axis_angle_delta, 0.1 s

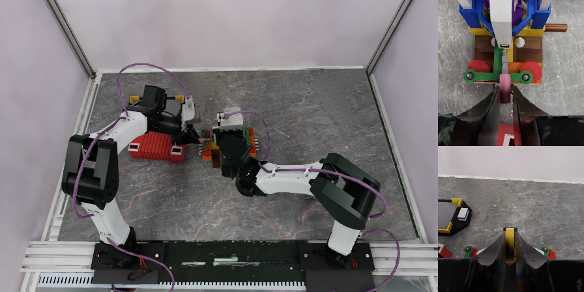R 358 7 203, 100 6 -1, 6 -100 2, 9. L 354 108 106, 9 -85 -52, -99 -10 -1, 11. Camera -172 6 956, 50 3 -86, 1 -100 -3

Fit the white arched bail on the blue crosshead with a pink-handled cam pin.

right position: 0.1 -0.1 0.3; rotation: 0.33 -0.29 -0.90 0.6; gripper: 0.7
left position: 0.2 0.0 0.1; rotation: -0.03 0.54 0.84 0.5; gripper: 0.0
